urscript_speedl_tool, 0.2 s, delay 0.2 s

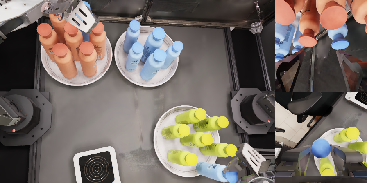R 383 602 -93, -36 87 -33, -68 0 74, 38. L -56 586 381, 38 83 42, -73 -1 68, 65. Camera 846, 17 96 24, 99 -17 0

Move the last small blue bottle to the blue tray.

speedl(in_tool([-0.091, -0.103, -0.047, 0.17, 0.00, -0.29]), a=5) # right
rq_move(255) # right
speedl(in_tool([0.000, 0.000, 0.000, 0.00, 0.00, 0.00]), a=5) # left
rq_move(1) # left
